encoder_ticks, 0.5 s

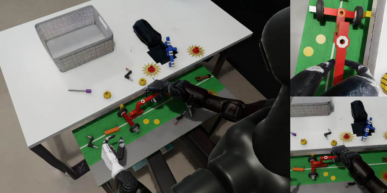R joints -39 3 33 23 -62 23 34, 486 60 -30, 3 38 -92, 96 24 13, 16, tips 1 92 166, -1 130 182, -14 93 121, -32 100 124, -51 106 119. L joints 10 7 20 -15 13 13 -18, 362 279 7, 64 -73 -24, 75 66 0, 22, tips -4 100 163, -4 147 168, 12 111 112, 28 109 113, 48 110 110. Camera -14 345 882, 48 -26 -84, -47 -88 0
1605,2081,2419,2313,1341,2313,2439,16,1,92,166,-1,130,182,-14,93,121,-32,100,124,-51,106,119,2167,2126,2278,1882,2195,2200,1845,22,-4,100,163,-4,147,168,12,111,112,28,109,113,48,110,110

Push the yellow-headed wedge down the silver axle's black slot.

1606,2083,2418,2313,1339,2310,2438,0,1,91,166,-1,129,182,-14,93,121,-32,100,124,-51,106,119,2166,2124,2281,1882,2198,2199,1840,28,-4,101,162,-4,146,168,12,111,112,28,109,113,48,110,110
